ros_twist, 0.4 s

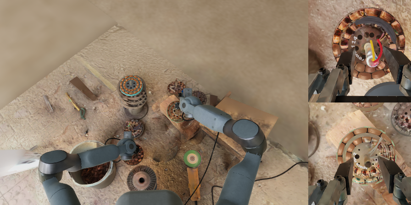R 678 -182 230, 42 8 -90, 0 -100 -9, 37. L 446 123 101, 20 1 -98, 0 -100 -1, 40. Camera 38 -19 1558, 45 -1 -89, -4 -100 -1

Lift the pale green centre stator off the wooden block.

right_twist: {linear: {x: 0.015, y: 0.006, z: -0.092}, angular: {x: 0.01, y: 0.00, z: 0.00}}
right_gripper: {position: 0.036}
left_twist: {linear: {x: 0.001, y: -0.001, z: 0.119}, angular: {x: 0.00, y: 0.00, z: 0.00}}
left_gripper: {position: 0.040}
